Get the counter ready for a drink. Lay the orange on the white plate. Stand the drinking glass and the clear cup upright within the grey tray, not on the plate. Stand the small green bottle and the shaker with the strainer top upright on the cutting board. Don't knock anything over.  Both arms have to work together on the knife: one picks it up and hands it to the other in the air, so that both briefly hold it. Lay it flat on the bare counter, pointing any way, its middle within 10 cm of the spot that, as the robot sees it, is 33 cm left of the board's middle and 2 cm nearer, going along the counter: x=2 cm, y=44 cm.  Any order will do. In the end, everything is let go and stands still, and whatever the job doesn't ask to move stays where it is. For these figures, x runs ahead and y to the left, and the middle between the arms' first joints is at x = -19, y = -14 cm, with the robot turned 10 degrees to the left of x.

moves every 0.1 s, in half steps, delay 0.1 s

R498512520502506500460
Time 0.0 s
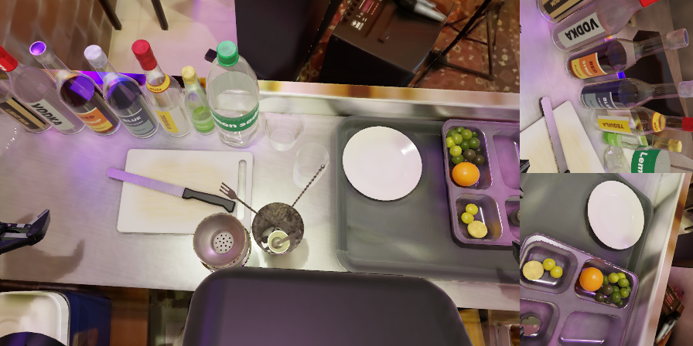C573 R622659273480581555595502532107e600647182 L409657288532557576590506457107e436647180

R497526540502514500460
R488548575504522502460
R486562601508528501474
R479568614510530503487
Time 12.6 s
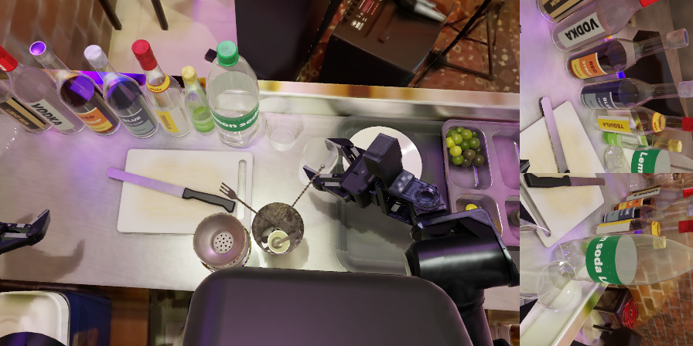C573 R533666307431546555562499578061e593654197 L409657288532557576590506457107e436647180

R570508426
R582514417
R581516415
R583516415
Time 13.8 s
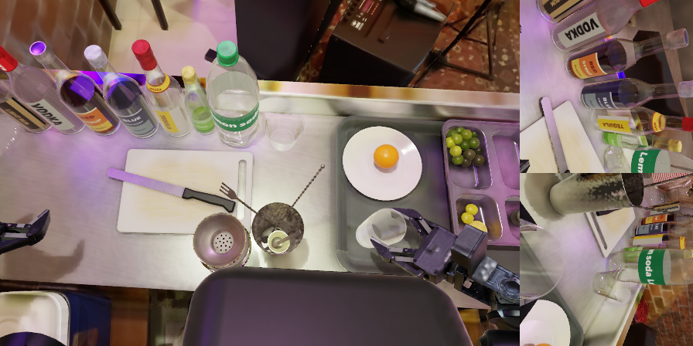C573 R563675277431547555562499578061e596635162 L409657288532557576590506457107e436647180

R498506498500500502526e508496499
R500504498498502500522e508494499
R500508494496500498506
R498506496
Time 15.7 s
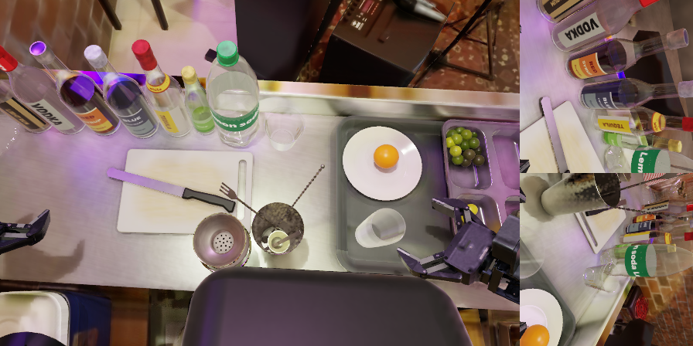C573 R569660281433550555564502577106e603635169 L409657288532557576590506457107e436647180

R450476622
R445484619504496496500
R432500604
R423510594502498498500
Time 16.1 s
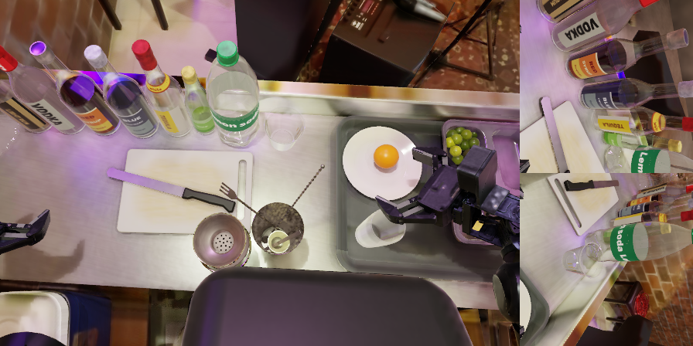C573 R558659304434551554563500577106e609645194 L409657288532557576590506457107e436647180

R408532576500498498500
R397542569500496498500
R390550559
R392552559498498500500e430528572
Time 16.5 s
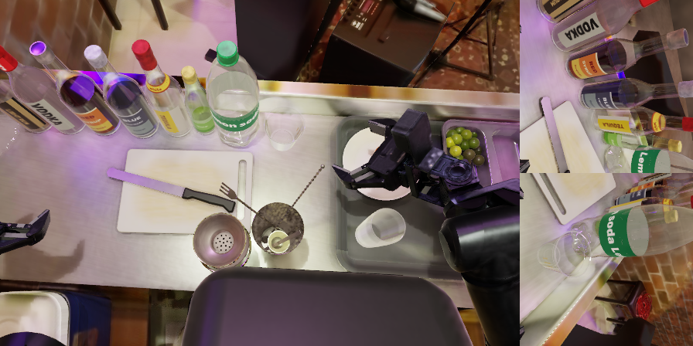C573 R543667316435554553563500578106e604650210 L409657288532557576590506457107e436647180

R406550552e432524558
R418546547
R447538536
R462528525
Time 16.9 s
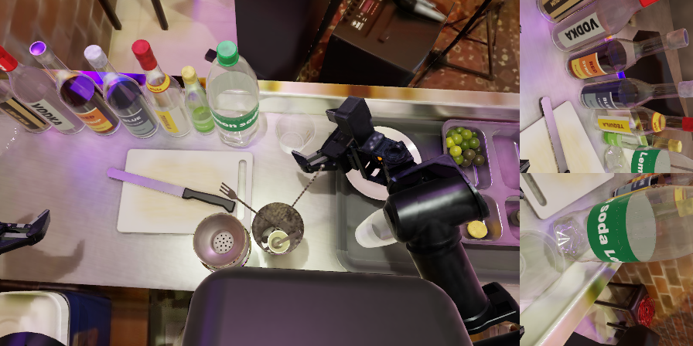C573 R527678326435554553563500578106e594654221 L409657288532557576590506457107e436647180

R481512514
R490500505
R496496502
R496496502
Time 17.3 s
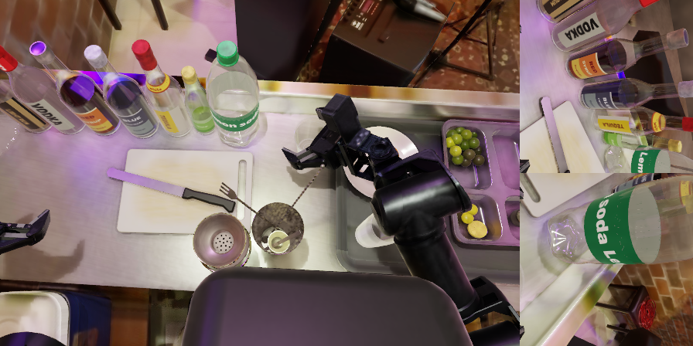C573 R524681328434554552563500578106e591655223 L409657288532557576590506457107e436647180

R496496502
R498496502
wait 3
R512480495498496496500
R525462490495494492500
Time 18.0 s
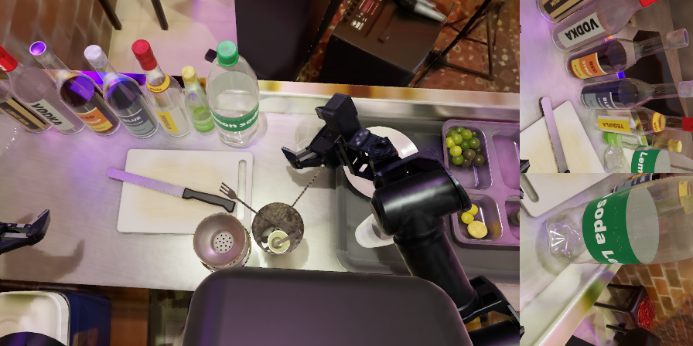C573 R524680328434555552562501578106e592654224 L409657288532557576590506457107e436647180

R553432486495490484500
R571418480490486481500
R587454483492482477500
R593502480490480477500
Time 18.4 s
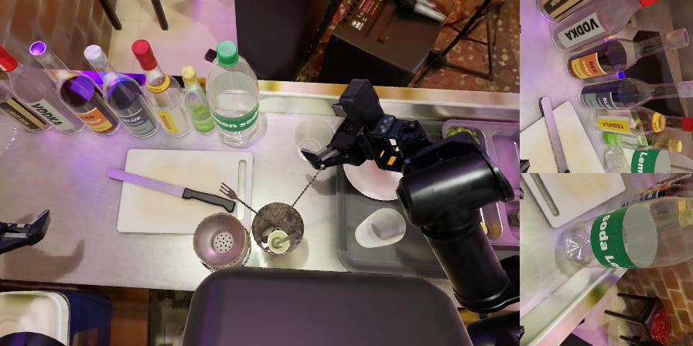C573 R533670323436564541555501584106e600649230 L409657288532557576590506457107e436647180

R557546489490488481500
R517560507495494488500
R484554505498496496500
R481540508
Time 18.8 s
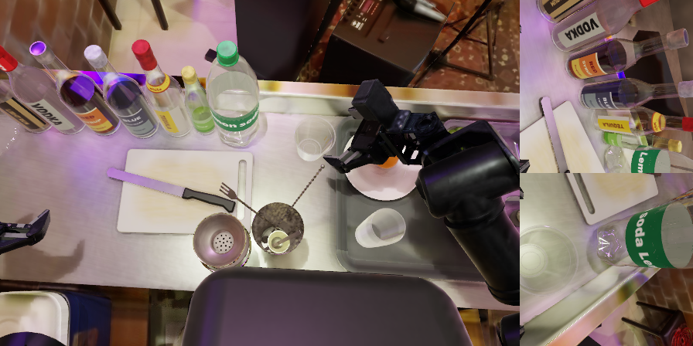C573 R542677322440573533548499588106e609644232 L409657288532557576590506457107e436647180

R486520503
R494508500
hold
hold
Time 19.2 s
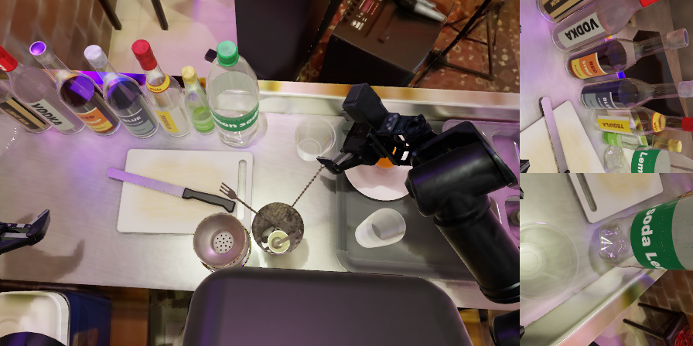C573 R540680323440573533548500588106e607645233 L409657288532557576590506457107e436647180

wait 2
R492510503
R485520507
R475530510
R471534514
R475526510
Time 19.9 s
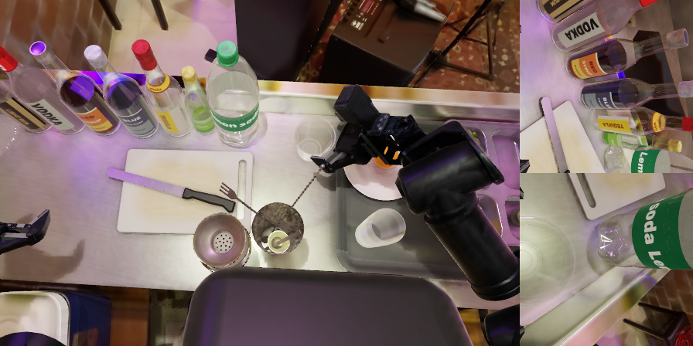C573 R537685325440573533548499588106e604646234 L409657288532557576590506457107e436647180

R483518507
R492508505498500500460
R498504500498500500460
R500498500500500500460
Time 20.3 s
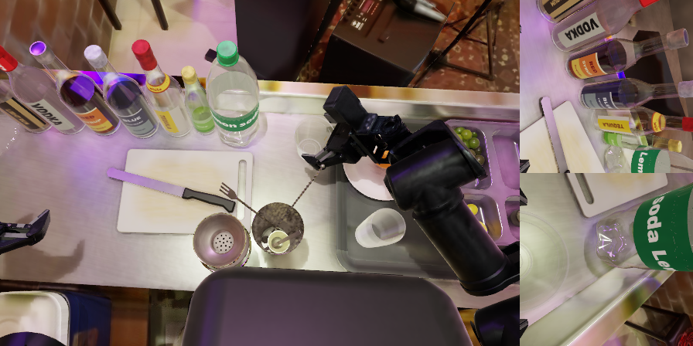C573 R534688326440573533548500588084e602647235 L409657288532557576590506457107e436647180

R500500498500500500467
R500500498500500500467
R500500498500500500467
R504480498
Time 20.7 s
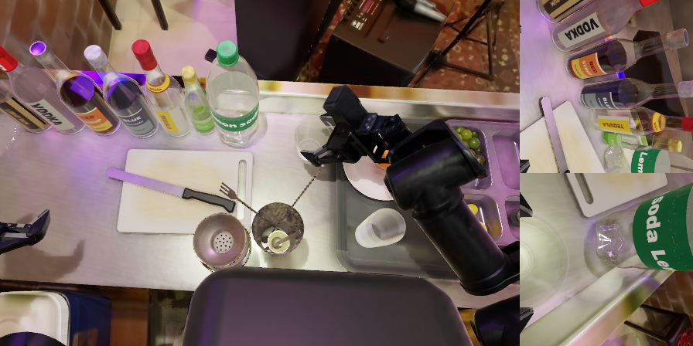C573 R534688326440573533548500588084e602647236 L409657288532557576590506457107e436647180

R508458495
R510444499
R512442501
R508464501
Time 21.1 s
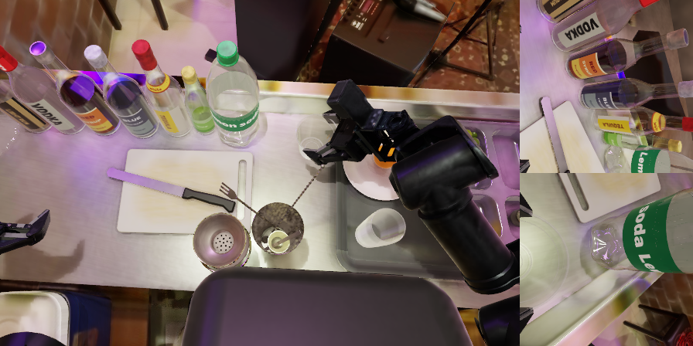C573 R535680325440573532548501588084e603646237 L409657288532557576590506457107e436647180

R506484504
R504496502
R504498502
R502498502
R502498502
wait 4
R515488491
R530476479
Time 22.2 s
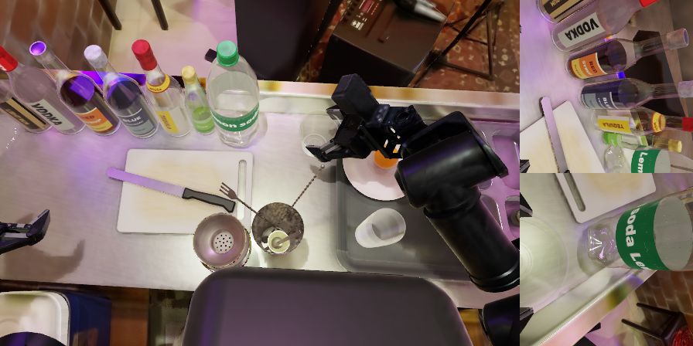C573 R535677325440573533548500588084e605644237 L409657288532557576590506457107e436647180

R555460465500504500490
R570450452
R580444447
R580444447500504498490
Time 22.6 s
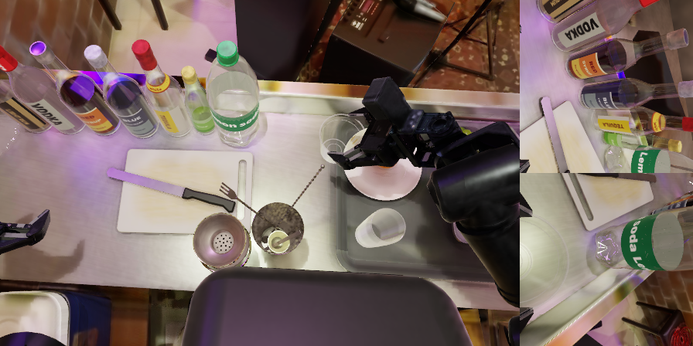C573 R546668317440573533549500587084e613642230 L409657288532557576590506457107e436647180

R580444447500506498490
R580444447
R580448445500504498490
R580454445
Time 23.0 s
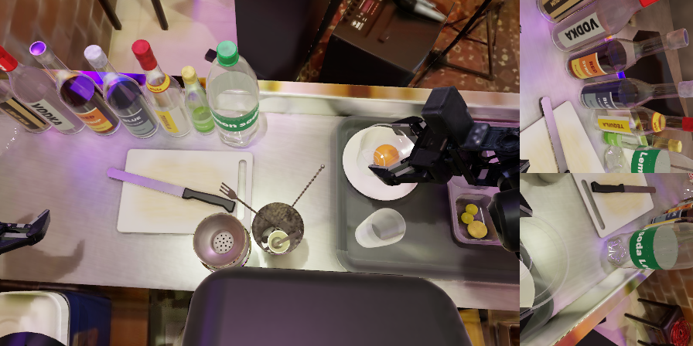C573 R561656307441573534550500586084e622637220 L409657288532557576590506457107e436647180

R574472442500506498490e517486418
R571488438500506498490e504494405
R560514427
R558532423498506500490
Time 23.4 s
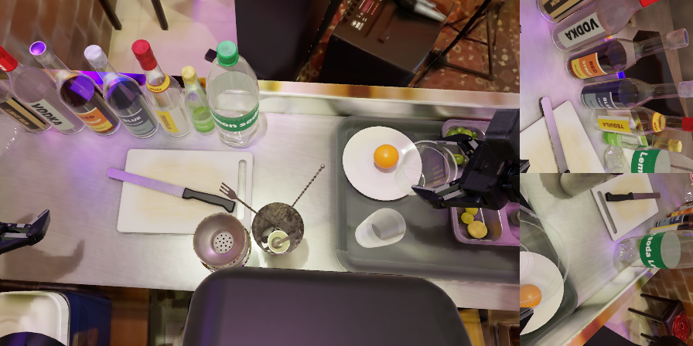C573 R575649296442573536552498586084e625633204 L409657288532557576590506457107e436647180

R552556418496506500490
R548568418494506500490
R540578427492506503490
R533578439494506502490
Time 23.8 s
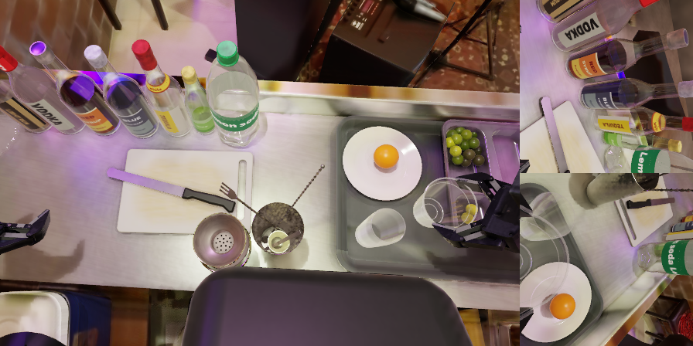C573 R585658282443573538553498585084e619632181 L409657288532557576590506457107e436647180

R523580458496504502490
R516582471
R505584482
R499584490
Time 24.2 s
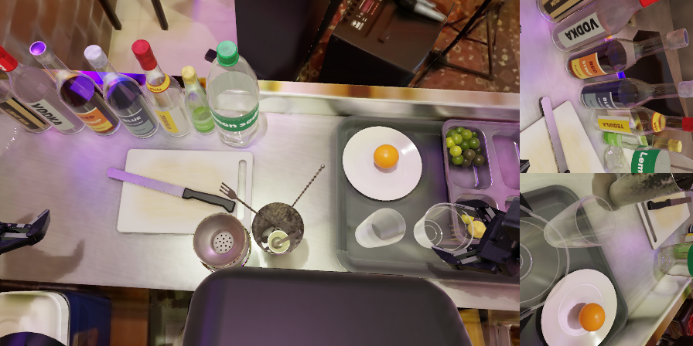C573 R589673275443573538554498584084e613631170 L409657288532557576590506457107e436647180

R498572494
R498558496
R498536498
R498522498
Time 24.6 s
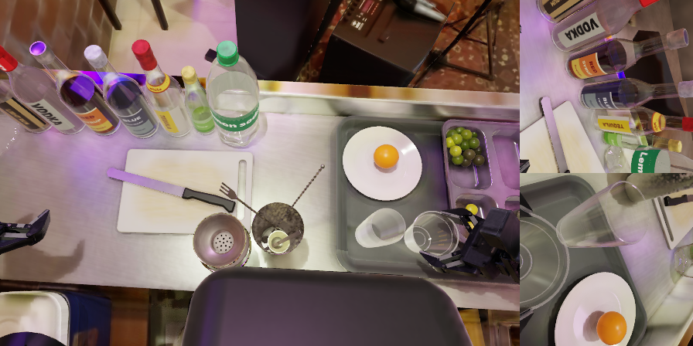C573 R589685275443573538555499584084e611632170 L409657288532557576590506457107e436647180

R498510498500502500523
R498504498498502500523
R498502498498500500521
R496502498500500500507
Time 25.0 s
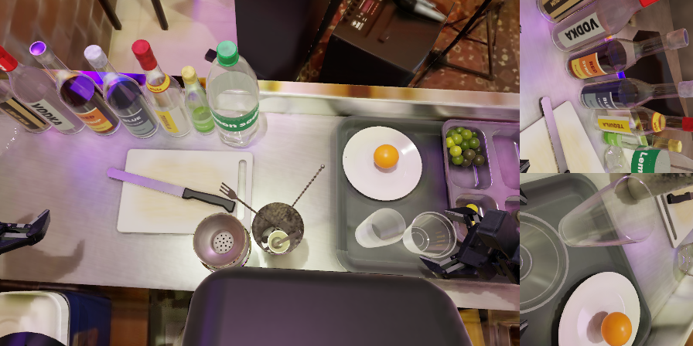C573 R589686275444573538555500583103e611633170 L409657288532557576590506457107e436647180

R498502498e492506499
hold
hold
hold
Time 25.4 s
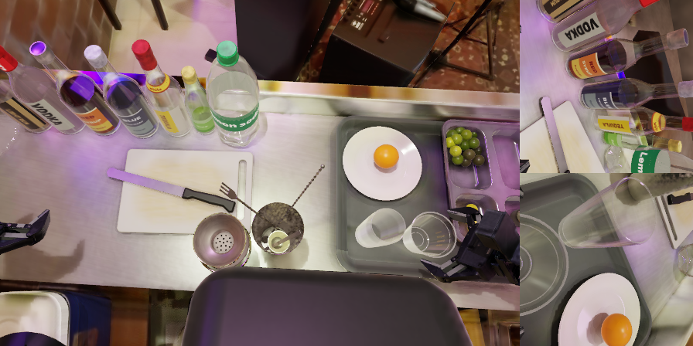C573 R589687274444573538555500583107e610633170 L409657288532557576590506457107e436647180

hold
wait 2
R504484498 L516508503498512502460
R509468493 L535516505496524504460
R519438488 L559528509495540506460
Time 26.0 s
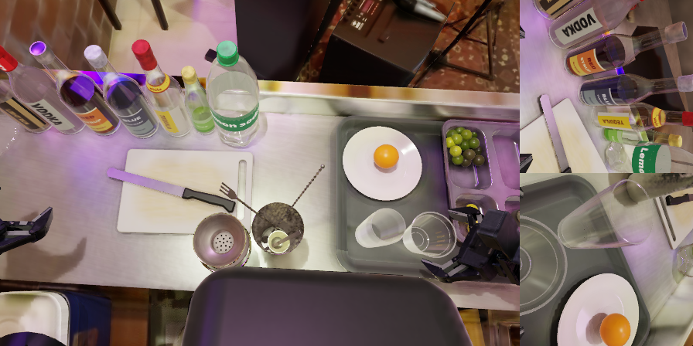C573 R589685274443573538555500583107e610633169 L411657288536557574588507452091e434646180

R525418484 L575536512493552507460e425464496
R525428488 L581542513491558507473e412462509
R519448490 L579546510489558509484
R510476495 L581544509491558509500
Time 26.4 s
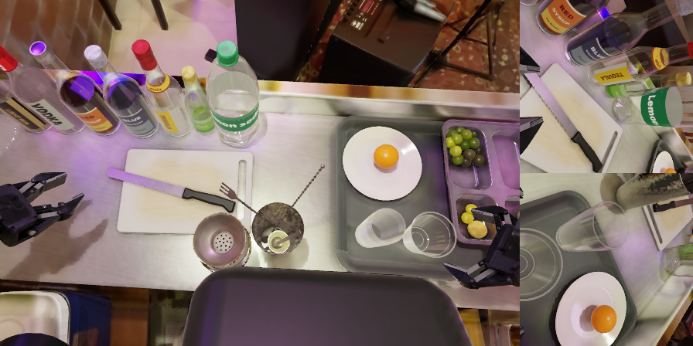C573 R593671272443573538555500583107e611630167 L425664291556563554565508424043e421641182

R504492500 L583540513493558509500
L582540515493558509500
L582538515493558509500
L582538515493558509500
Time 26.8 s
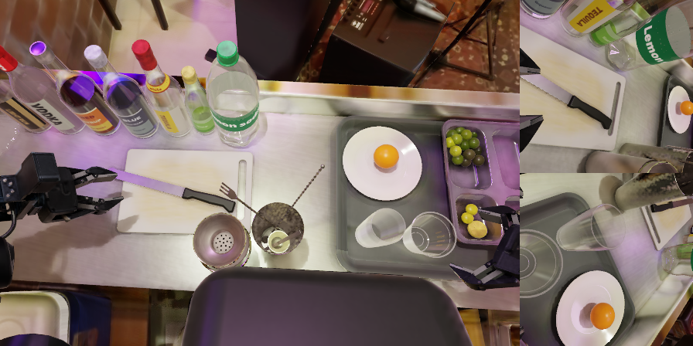C573 R594669271443573538555500583107e611630167 L442672293568569525529506404041e409638194

L582536515495560508500
L578538516495556508500
L574538518495554508500
L561548513496538504500
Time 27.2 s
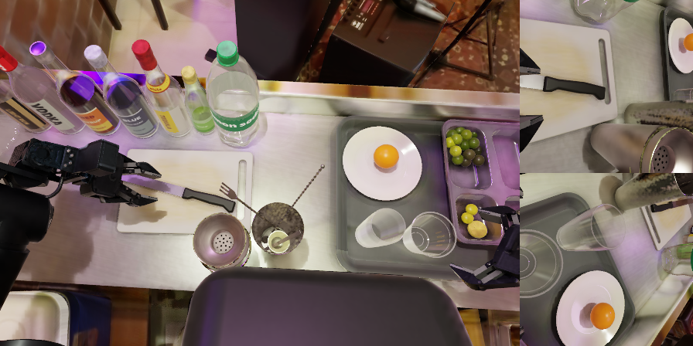C573 R594669271443573538555500583107e611630167 L457680295568573493488502401041e403637213

L547556508498522502500e509504555
L530554500498508500500e504502528
L516544497
L506524498
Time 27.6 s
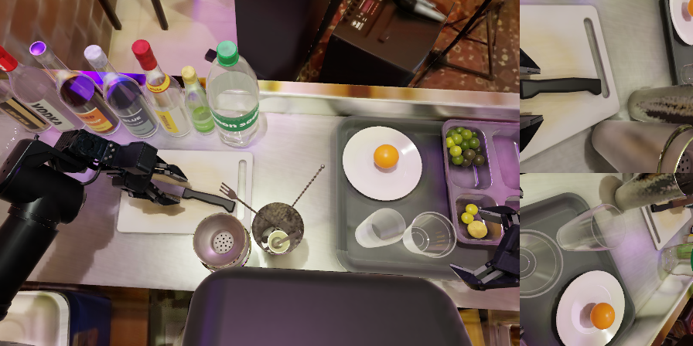C573 R594669271443573538555500583107e611630167 L466690296565574483474500403041e404638224

L504508500
hold
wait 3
L506508504
L512516505
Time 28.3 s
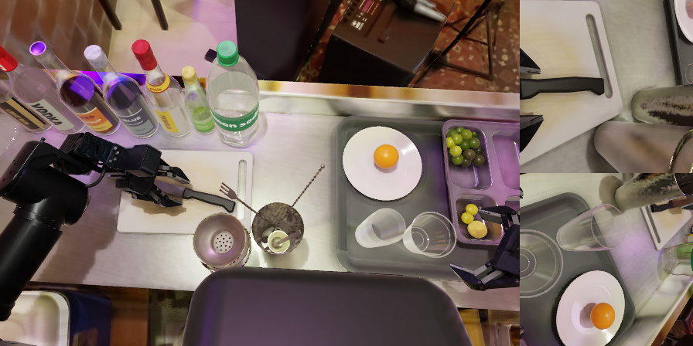C573 R594669271443573538555500583107e612630167 L466692296565574483474500403041e405639224

R486498521500492502460 L514526503500498500500
R471496544500484504460 L510532503
R448492582500472506460 L506528502
R435490610503464508463 L502518502
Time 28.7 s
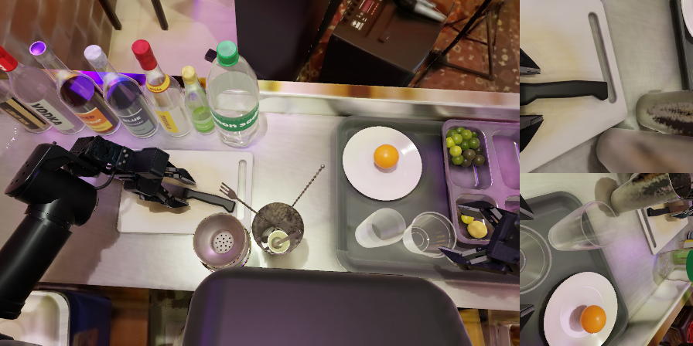C573 R590669277439572533549502587073e616631175 L468697297565574484475500403041e407641225

R427486618505460508476 L500508500500498500460
R425486614505460508487 L500502500500498500460
R416490597505462508500 L504502496500488500471
R410492584505462508500 L505502492498476502479
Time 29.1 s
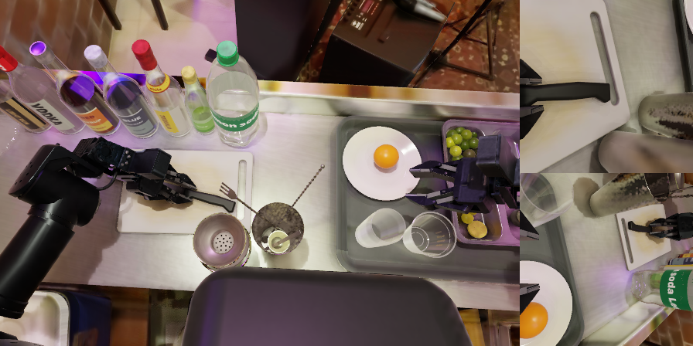C573 R575668297428567516525504597043e625634203 L469699298565574485477501403022e408641224

R396496559505462508500 L512502479498460500479
R387500545505462508500 L518502474498450500479
R373506520503462510500e437534585 L520502468498446498490
R368510505503462510500e432532574 L520500468498444498490
